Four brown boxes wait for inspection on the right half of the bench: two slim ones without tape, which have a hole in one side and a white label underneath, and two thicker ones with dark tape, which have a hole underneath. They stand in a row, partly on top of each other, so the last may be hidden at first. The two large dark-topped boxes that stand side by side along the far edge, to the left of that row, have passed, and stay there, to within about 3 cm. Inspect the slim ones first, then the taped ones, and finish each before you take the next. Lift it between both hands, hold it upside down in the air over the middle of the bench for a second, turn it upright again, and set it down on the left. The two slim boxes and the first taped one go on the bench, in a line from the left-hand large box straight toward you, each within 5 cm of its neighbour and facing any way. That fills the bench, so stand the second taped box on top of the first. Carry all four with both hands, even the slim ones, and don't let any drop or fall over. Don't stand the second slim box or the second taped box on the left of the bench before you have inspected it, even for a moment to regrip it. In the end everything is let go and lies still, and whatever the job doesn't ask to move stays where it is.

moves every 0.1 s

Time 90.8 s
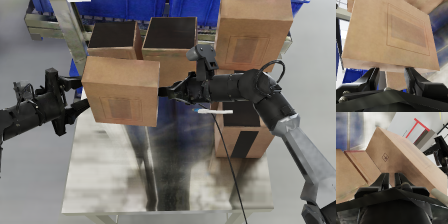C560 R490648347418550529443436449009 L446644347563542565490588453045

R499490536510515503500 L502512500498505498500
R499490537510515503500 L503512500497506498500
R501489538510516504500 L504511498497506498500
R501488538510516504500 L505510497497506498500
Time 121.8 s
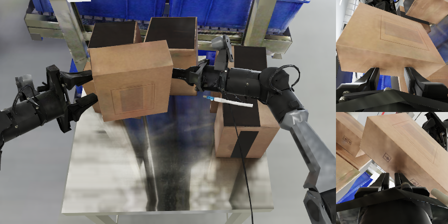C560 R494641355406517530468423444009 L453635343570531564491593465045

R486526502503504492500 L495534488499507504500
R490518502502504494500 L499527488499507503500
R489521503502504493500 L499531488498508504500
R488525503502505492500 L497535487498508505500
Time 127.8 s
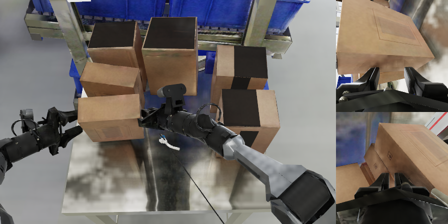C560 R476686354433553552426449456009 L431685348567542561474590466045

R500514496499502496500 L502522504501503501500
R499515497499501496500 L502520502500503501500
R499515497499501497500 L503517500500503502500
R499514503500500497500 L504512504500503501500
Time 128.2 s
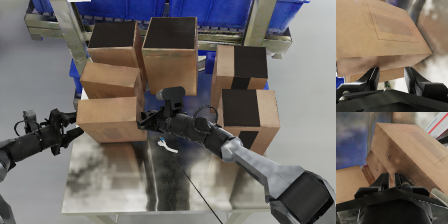C560 R476688353434554552425450457009 L430690350567542561474590466045

R499514509 L504509508501503501500
R499513513 L505506512501503501500
R500512515 L505506514501503502500
R501512512 L505504509501503502500
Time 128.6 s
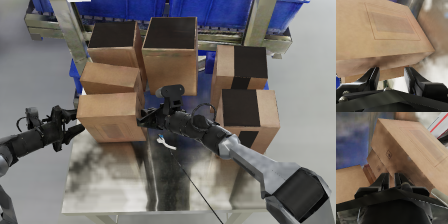C560 R475689356435554553424450458009 L429692354568542561475590465045

R502511508 L505503504501503502500
R505511508 L502502501501502502500
R507511510 L500501502501502502500
R510512513 L497500503501502502500
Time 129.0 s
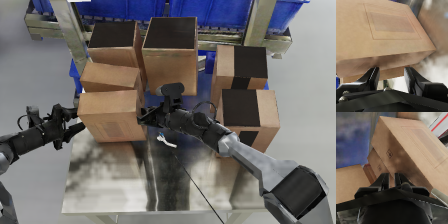C560 R475690358434554553425451457009 L429693355568542560475590466045

R514513516 L494500504501502502500
R517513515 L491499503501502502500
R520513514499501497500 L486499504
R521511510500503497500 L484498499
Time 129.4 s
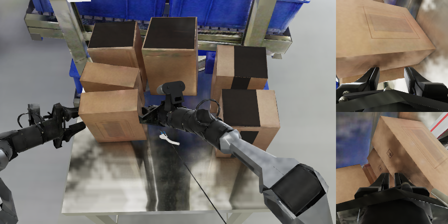C560 R476690359433554550426450455009 L429693356571542556473590467045

R522511507500504496500 L483496496501497502500
R523510506501505496500 L482494496501495502500
R523511505501506495500 L483492495501495502500
R524513506501506494500 L484491494502495502500
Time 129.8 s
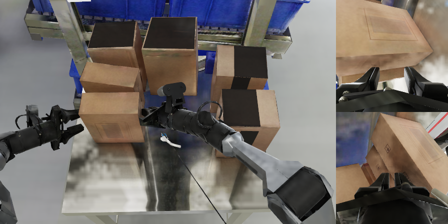C560 R476688356432553551427450454009 L428693354571543555471590467045

R526514508501507494500 L483491494501494501500
R527515509501507494500 L484491494501494501500
R525516511501507494500 L486491496501495500500
R524517514500507495500 L488492498501496500500
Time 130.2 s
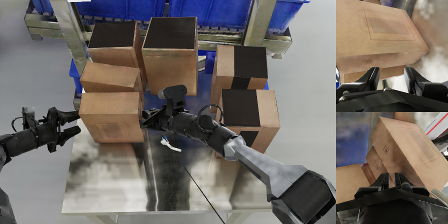C560 R477687354433553552426451454009 L427693352570544556470590467045

R523517515500506495500 L489493499501496500500
R523518515500506494500 L490493500501496499500
R522518515500506495500 L490492500501496499500
R522517515500506495500 L490492500501496499500
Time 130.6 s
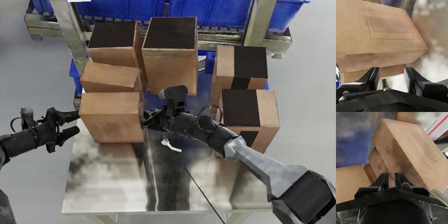C560 R478688354434554552425452455009 L426693352569544557471589467045

R519514513501504496500 L492494500501497499500
R514510511501504497500 L496496500
R507507506 L499497500
R502505502 L500498500
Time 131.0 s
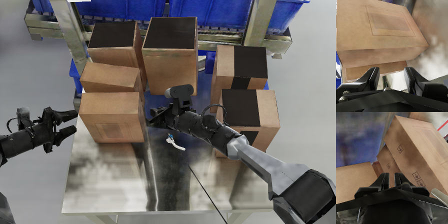C560 R482690357438556556421455458009 L424691352568544559471590466045

R500504500
R500503499
R500501500
hold
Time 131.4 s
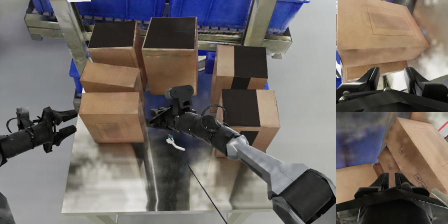C560 R483691357439556555421455458009 L424691352568544559472590466045

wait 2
R502492500503498498500 L499495498501498501500
R505486500507496496500 L496491497501495503500
R507479501510495495500 L493488497501493505500
R507474500512494495500 L489488498501491506500
